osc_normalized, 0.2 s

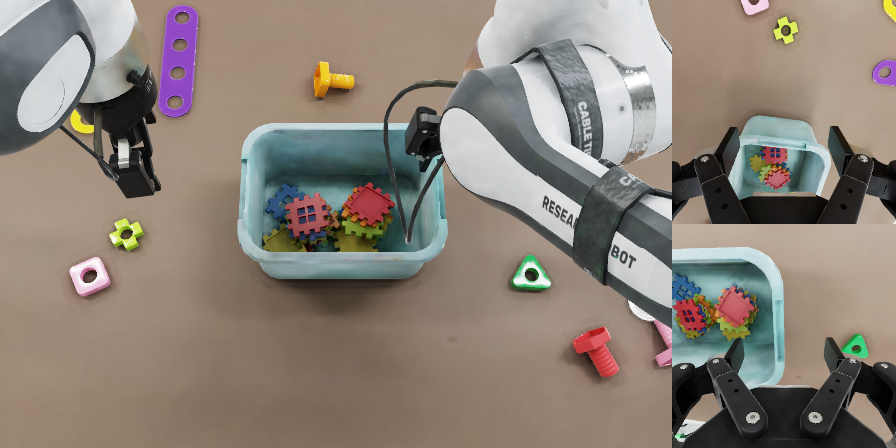R 512 -126 167, -1 11 -99, 4 -99 -11, 80. L 474 215 229, 1 0 -100, 98 21 1, 79. Camera 150 0 856, 38 2 -93, 6 -100 1

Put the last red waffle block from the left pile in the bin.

[-0.017, -0.128, 0.085, -0.018, -0.001, -0.003, -0.82, -0.019, 0.105, 0.039, 0.000, 0.000, 0.000, -0.82]
